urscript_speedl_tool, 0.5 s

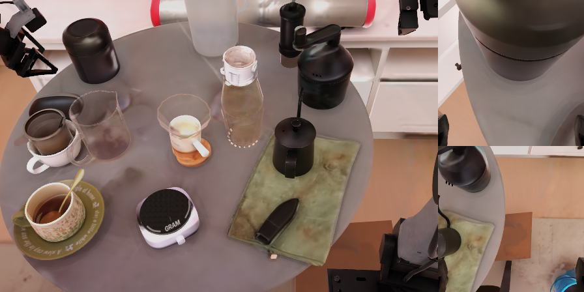R 276 380 510, 1 89 46, 100 2 -5, 98. L -464 597 786, 54 77 34, 55 -2 -83, 97. Camera 684, -7 77 63, 100 9 0

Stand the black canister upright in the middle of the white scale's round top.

speedl(in_tool([0.000, 0.000, 0.000, 0.00, 0.00, 0.00]), a=5) # right
rq_move(0) # right
speedl(in_tool([0.000, 0.000, 0.002, 0.00, 0.00, 0.01]), a=5) # left
rq_move(0) # left
